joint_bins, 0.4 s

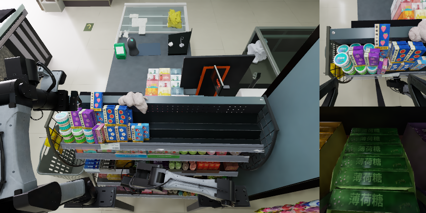R joints 78 188 106 5 51 73, 213 103 -327, 79 -2 -61, -2 -100 1, 98. L joints 13 76 98 -82 7 12, 277 323 312, 51 -1 -86, -2 -100 0, 98. Camera -80 -27 825, 54 1 -84, -1 -100 -2

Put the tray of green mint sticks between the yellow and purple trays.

147 110 111 101 131 159 255 128 128 128 128 128 128 255
